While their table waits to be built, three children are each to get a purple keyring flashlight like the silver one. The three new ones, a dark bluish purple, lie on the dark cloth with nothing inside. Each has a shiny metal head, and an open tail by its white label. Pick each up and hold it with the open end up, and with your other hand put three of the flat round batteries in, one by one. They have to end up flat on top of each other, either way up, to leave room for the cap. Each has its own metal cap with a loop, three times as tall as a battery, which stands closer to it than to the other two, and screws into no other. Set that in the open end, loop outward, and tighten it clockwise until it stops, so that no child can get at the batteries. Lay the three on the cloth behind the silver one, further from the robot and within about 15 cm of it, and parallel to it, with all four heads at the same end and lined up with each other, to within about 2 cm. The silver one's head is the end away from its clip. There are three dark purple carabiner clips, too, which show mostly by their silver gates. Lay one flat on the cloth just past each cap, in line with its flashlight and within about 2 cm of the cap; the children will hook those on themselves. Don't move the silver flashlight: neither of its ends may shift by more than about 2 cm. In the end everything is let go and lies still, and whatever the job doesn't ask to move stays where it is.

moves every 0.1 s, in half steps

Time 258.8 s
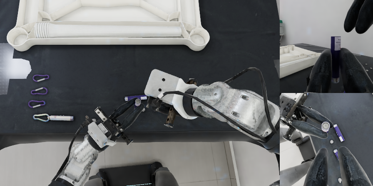C575 R512643285447583519532499595013e572603253 L503648287571470563566499425012e452651218

R489508489 L464496503496500504490
R489506489 L472496501
R483510490498502504500 L470496501496498502490
R477514490 L468498503496498504490
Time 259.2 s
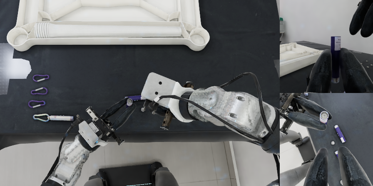C575 R510644284447583520534499594013e571604254 L498648286572473564566499425012e447650217

R469516489498502502500 L462498502493498505490
R469516489498502502500 L464496503494498503490
R471520489496504500500 L462496502494498503490
R475522490 L462496502496500504490
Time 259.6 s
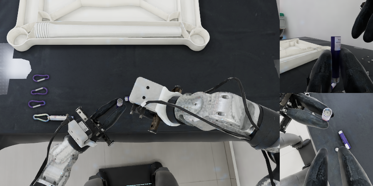C575 R504647283447582521534498594013e568607257 L493648286573478565566499425012e443647216

R473524489496504500500 L459496504496498504490
R481518492 L468496503498498504490
R479518490498504502500 L468496503496498504490
R479520492 L464496503
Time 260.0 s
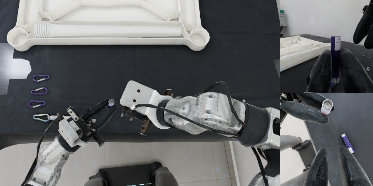C575 R501650282447582522536498593013e565610260 L488648286574482565566499425012e439645215

R473524489496504502500 L459496504496498504490
R473524489496504502500 L459494504495498506490
R475524490496506502500 L457496504495498506490
R475524492e477532508 L457494504495498506490
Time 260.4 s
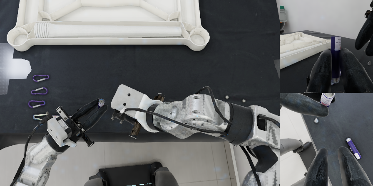C575 R496654281448582523539499592013e562613261 L482648286575486565566498424012e436642214

R473524491e475534508 L457496506496496504490
R478516494498504500500 L463496505496496504490
R482512498 L465494505498498504490
R482518494 L461496504497498506490
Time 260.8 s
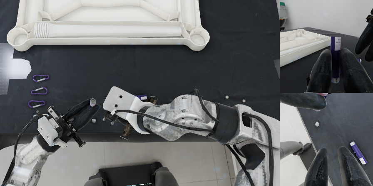C575 R492657281449582524541499591013e558618263 L477648286575490565565498424012e433640213

R477524490498502502500 L455494504497498506490
R477526492498504502500 L453498506495496506490
R476526494 L453496506495496506490
R476526494500504500500 L453496506495496506490
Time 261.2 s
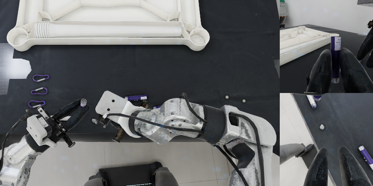C575 R488661279448582524542500591013e554621263 L472648286576494565565498424012e430637213

R478524494e476532496 L453496506495494506490
R480520494e478530496 L457496506495494506490
R484516496500504500500 L461496506498496504490
R484512500 L463496507498496504490
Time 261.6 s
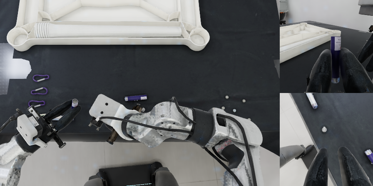C575 R484665279449583525544500590013e550626263 L467649285576498565565497424012e428635212

R482514494 L463496507498496504490
R484516495 L463494507497496506490
R489516493 L465494507498496504490
R487514493498502502500 L467494507500496504490
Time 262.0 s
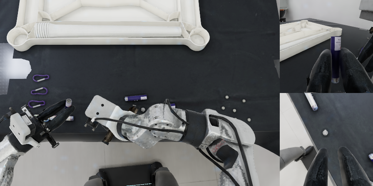C575 R482667279450582526545499589013e548627262 L464649285576501565565497424012e427633212

R487512493 L469494507500494504490
R489510493 L471494507500494504490
R491510493e491518493 L471494505
R491510491e491518491 L473494506
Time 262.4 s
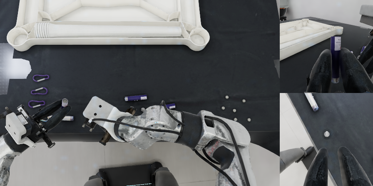C575 R481669278450583526546500589013e547629262 L461649285576502565565497424012e427632212

R491506493 L473494506500496504490
R492502499 L475492506
R492504495 L475492506
R493504493 L477492506
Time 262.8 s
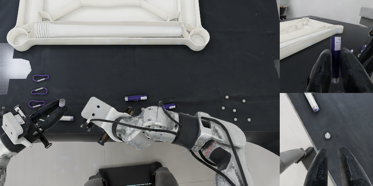C575 R480670279450583527547499588013e545630261 L460649285576503565565497424012e426632212

R493504491 L477492506
R491504491498500502500 L477492506500496504490
R491506491 L477492508500496504490
R493506491 L477492508
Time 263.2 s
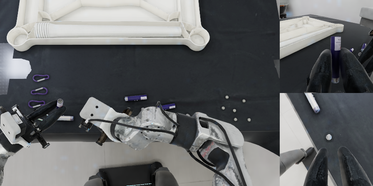C575 R479671279450583527547500588013e545631261 L459649285576505565565497424012e426631212

R493506491 L479492506
R493504491 L477490506502494502490
R493504489 L477490508502494502490
R493504489 L477492508
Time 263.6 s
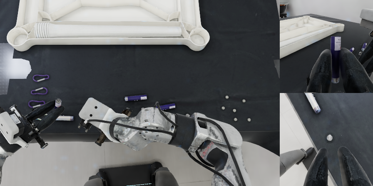C575 R478671279450583527547500588013e544631261 L458649285576506565565497424012e426631212

R493506491 L479492506
R491506491 L479490506
R493504491 L481490506
R495502489 L481490506
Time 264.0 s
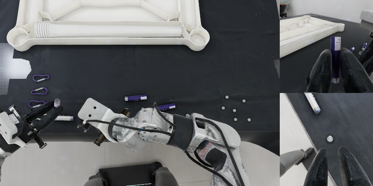C575 R478672279451583527548499588013e543632261 L457649285576506565565496424012e426631212

R497502492 L481490506
R497502492 L483490506
R495502491 L483490506
R497500492 L487494505
